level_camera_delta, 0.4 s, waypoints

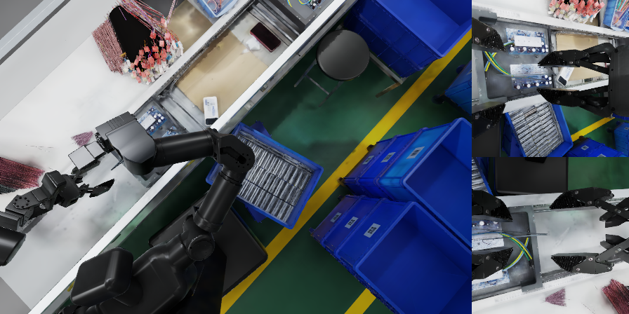R -381 814 75, -35 92 -21, -62 -6 78, 12. L -443 814 23, 47 77 44, 64 4 -76, 41. Camera 1828, 0 100 9, 100 0 0

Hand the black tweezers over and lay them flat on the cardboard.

R533497643503549520488 L500500500500500500501
